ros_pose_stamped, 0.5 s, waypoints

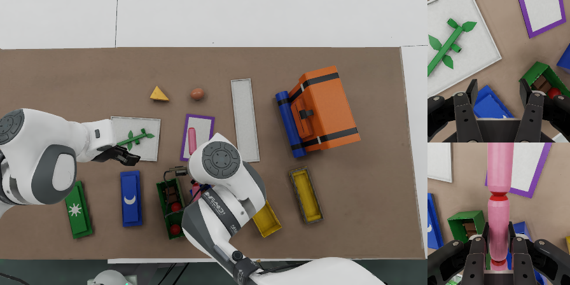R 455 57 122, -3 24 -97, 9 -97 -24, 26. L 504 257 146, -8 -27 -96, -48 -83 28, 56. Camera 450 -11 870, 12 1 -99, -1 -100 -1
right_pose: {position: {x: 0.4548, y: 0.0574, z: 0.1225}, orientation: {x: -0.992, y: -0.045, z: 0.009, w: 0.120}}
right_gripper: {position: 0.0256}
left_pose: {position: {x: 0.5036, y: 0.2567, z: 0.1459}, orientation: {x: 0.957, y: -0.250, z: -0.006, w: 0.144}}
left_gripper: {position: 0.0560}

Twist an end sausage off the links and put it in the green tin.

right_pose: {position: {x: 0.3952, y: 0.0999, z: 0.1326}, orientation: {x: -0.985, y: -0.034, z: 0.006, w: 0.166}}
right_gripper: {position: 0.0000}
left_pose: {position: {x: 0.4805, y: 0.2252, z: 0.1778}, orientation: {x: 0.974, y: -0.150, z: -0.041, w: 0.166}}
left_gripper: {position: 0.0561}
